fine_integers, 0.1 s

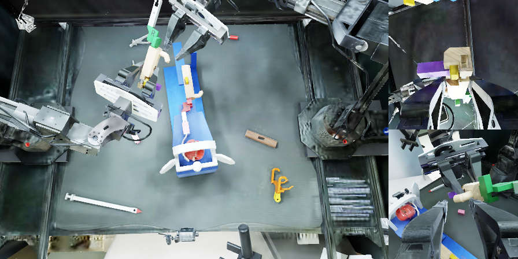R 113 22 310, -72 65 -24, 68 73 -4, 28. L 88 79 283, 86 -39 -33, 43 90 8, 25. Camera -198 -18 812, 25 -1 -97, -2 -100 1
11317,2234,31019,-6984,-17079,-4906,2803,8770,7881,28283,4787,18483,-2304,2479

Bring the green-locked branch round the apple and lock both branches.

10285,2098,31213,-7054,-20569,-5393,2940,7066,8319,25414,5273,20581,913,0
